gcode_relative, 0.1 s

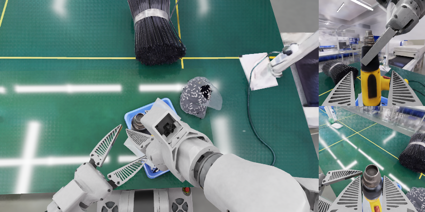R 533 -8 366, 47 46 -75, 70 -71 0, 59. L 490 14 324, 70 -71 -9, -71 -70 1, 102. Camera 423 -32 834, 32 -6 -95, -4 -100 5

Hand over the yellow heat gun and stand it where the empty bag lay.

T1 G91 G1 X0.0 Y0.0 Z0.0 A0.0 B0.0 C0.0 S48.1
T2 G91 G1 X4.6 Y-4.4 Z-0.1 A0.0 B0.0 C0.0 S103.8
